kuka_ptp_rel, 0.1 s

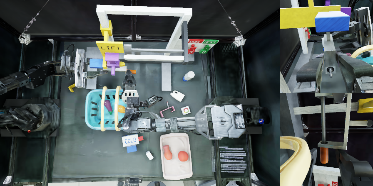R joints 4 32 -9 104 -89 28, 167 21 214, 97 -1 -24, 23 -6 97, 34. L joints 54 -5 53 -118 67 144, 193 126 238, -1 -100 1, -100 1 0, 19. Camera 1 -1 899, 14 -3 -99, 0 -100 3

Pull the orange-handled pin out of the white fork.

R: PTP_REL {A1 -0.34, A2 0.01, A3 0.10, A4 -0.16, A5 0.36, A6 0.01}
R: GRIP(33.6)
L: GRIP(0.0)
